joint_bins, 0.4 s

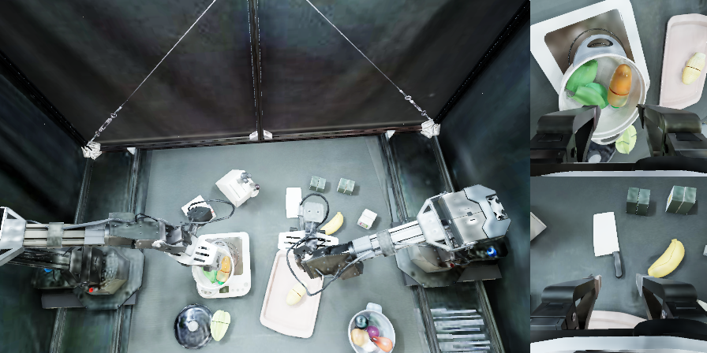R joints 8 13 19 -36 72 125, 66 -108 92, 59 -7 -81, -17 -99 -4, 41. L joints 5 -15 44 -15 41 -57, -16 153 120, -14 -38 -91, -31 -86 41, 40. Camera -175 1 1009, 42 -1 -91, -6 -100 -2

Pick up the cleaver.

125 136 141 103 114 133 155 128 128 128 128 128 128 155
